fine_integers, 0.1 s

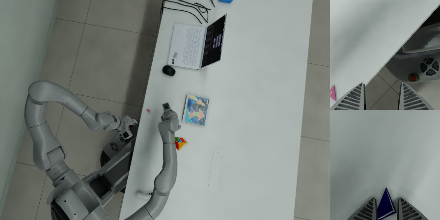R 577 83 17, 10 24 -97, 93 -37 0, 30. L 349 169 84, 17 -13 -98, -97 16 -19, 52. Camera 456 -37 1477, 9 10 -99, 76 -65 0
57718,8306,1717,-24594,-16767,-3269,3039,34919,16931,8359,-19851,23529,-3297,5218

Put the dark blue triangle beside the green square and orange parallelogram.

57791,8419,1787,-24618,-16751,-3279,2454,34905,16941,8355,-19859,23522,-3300,5376
